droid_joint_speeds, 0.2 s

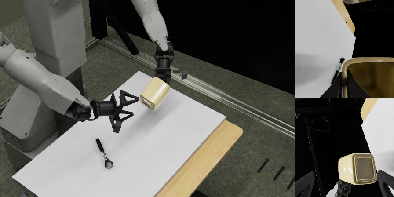R joints 4 -22 22 71 -100 -38 18, 490 -101 219, 57 79 -22, -27 -8 -96, 90. L joints 8 28 -44 -61 99 26 23, 491 91 150, 49 -79 -37, 19 -32 93, 8. Torso joints -100. Base. Camera 1333 -1147 1581, -42 57 -70, 80 59 0

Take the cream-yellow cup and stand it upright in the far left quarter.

[0.04, -0.28, 0.07, 0.29, -0.19, 0.07, -0.83, 0.00, 0.08, 0.04, -0.04, -0.29, -0.17, -0.19, -0.70, 1.00, 0.000, 0.000, 0.000, 0.00]
